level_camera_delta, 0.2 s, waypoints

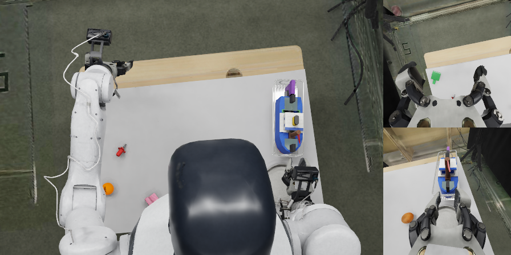R 329 1504 142, -1 35 94, 99 11 -3, 33. L -251 1426 445, 4 83 56, 100 0 -7, 120. Camera 1625, 0 99 16, 100 0 0

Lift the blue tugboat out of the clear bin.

R499503500500500500499
